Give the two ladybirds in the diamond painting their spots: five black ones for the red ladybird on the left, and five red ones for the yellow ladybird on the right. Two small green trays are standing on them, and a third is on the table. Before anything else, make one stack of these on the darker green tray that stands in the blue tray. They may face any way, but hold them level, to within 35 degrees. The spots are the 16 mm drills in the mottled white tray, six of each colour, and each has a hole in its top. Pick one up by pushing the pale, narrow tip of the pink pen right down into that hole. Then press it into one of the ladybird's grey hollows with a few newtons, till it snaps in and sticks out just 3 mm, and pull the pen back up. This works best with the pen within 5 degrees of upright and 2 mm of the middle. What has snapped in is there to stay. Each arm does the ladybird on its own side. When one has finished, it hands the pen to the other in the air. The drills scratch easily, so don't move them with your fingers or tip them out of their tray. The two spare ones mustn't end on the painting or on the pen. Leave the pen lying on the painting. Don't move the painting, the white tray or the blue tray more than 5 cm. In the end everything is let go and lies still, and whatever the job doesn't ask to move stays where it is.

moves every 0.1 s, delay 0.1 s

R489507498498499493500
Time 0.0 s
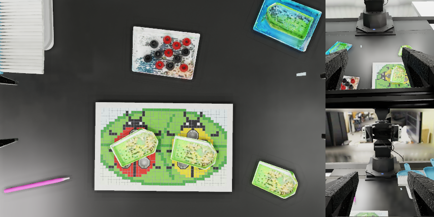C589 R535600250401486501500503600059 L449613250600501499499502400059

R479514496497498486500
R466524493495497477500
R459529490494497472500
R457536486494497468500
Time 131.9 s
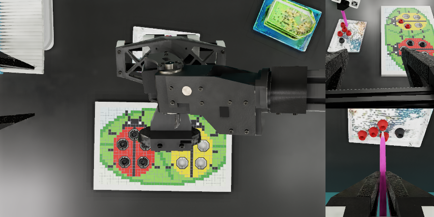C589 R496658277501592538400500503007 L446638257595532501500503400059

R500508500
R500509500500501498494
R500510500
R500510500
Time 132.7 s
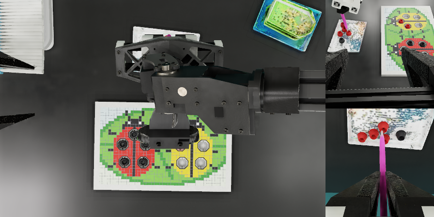C589 R496660278502592539400502503007 L446638257595532501500503400059

R501509498
R501509498
R501509498
R501509498
R501509498
R502509498
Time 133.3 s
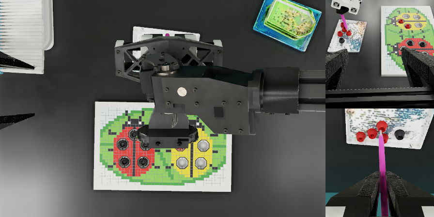C589 R495660278502592540400501503007 L446638257595532501500503400059

R502509498
R502503499
hold
hold
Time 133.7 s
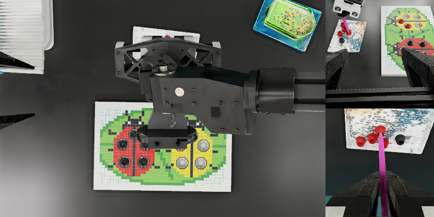C589 R495662278503592539400502503007 L446638257595532501500503400059

hold
R501502500
R501501500
R501495500
R500490500500500501494
R500485500
R499481500500500503494
R501476495500499504494
R501472489500499504494
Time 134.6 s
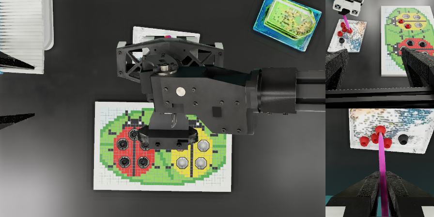C589 R497660277503592538400502505007 L446638257595532501500503400059

R507478471
R511484455
R516488440501498502494
R519489433501497502494
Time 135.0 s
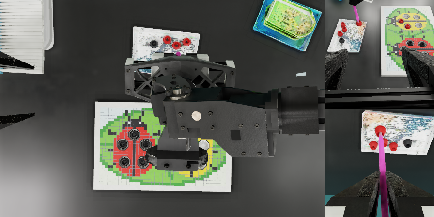C589 R501657265503592538400501505007 L446638257595532501500503400059

R521490432501498501494
R521490433
R519493443
R516495451
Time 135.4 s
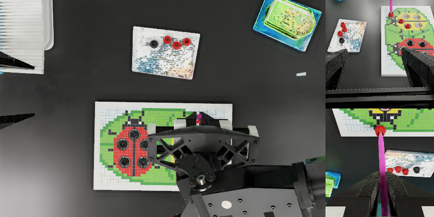C589 R509657242503592539400501504007 L446638257595532501500503400059

R509502470
R503506484
R499504495
R498501499
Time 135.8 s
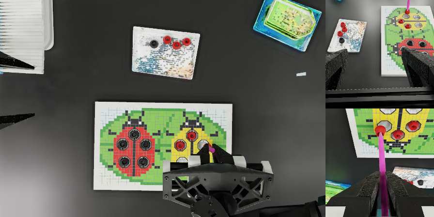C589 R512659234502592539400501504007 L446638257595532501500503400059

R498498499
R498498500
R497498499
R497498499
R497498499
R498498499
R498498499
R498498499
R498498499
R499498499
